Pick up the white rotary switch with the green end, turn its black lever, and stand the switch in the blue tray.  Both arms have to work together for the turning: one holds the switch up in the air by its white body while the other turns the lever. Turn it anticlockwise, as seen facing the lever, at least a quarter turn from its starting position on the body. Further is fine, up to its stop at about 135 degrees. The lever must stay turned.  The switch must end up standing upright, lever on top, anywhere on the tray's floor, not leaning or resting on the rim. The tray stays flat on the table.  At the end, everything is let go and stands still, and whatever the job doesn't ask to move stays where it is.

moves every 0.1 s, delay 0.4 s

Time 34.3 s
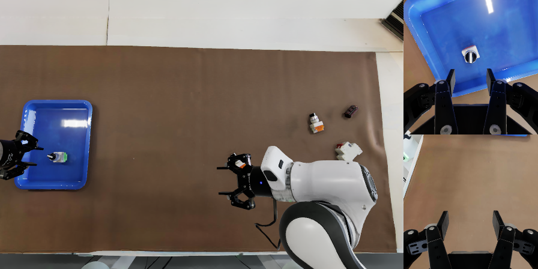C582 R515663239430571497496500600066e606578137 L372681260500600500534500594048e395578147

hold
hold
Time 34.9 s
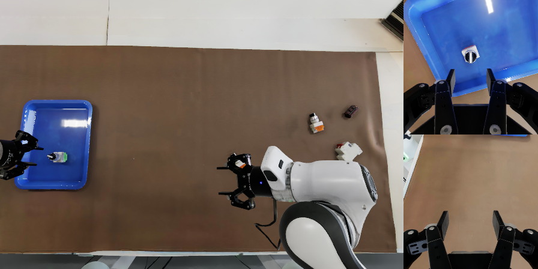C582 R515663239430571497496500600066e606578137 L372681260500600500534500594048e395578147

hold
hold
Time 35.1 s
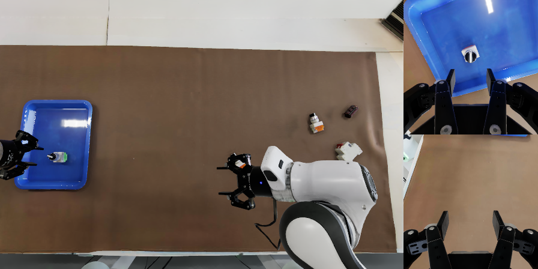C582 R515663239430571497496500600066e606578137 L372681260500600500534500594048e395578147

hold
hold
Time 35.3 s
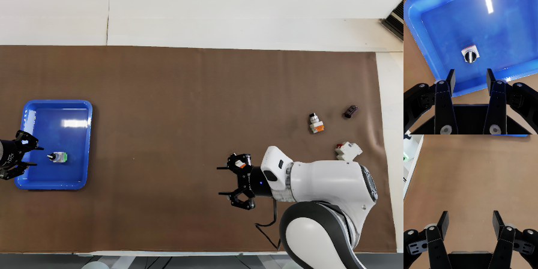C582 R515663239430571497496500600066e606578137 L372681260500600500534500594048e395578147

hold
hold
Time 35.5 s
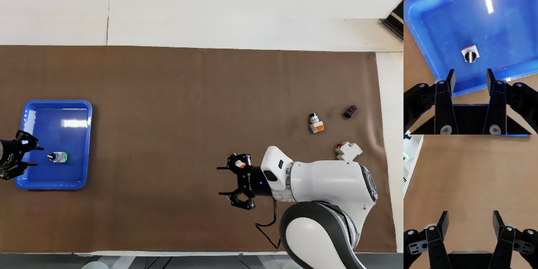C582 R515663239430571497496500600066e606578137 L372681260500600500534500594048e395578147

done
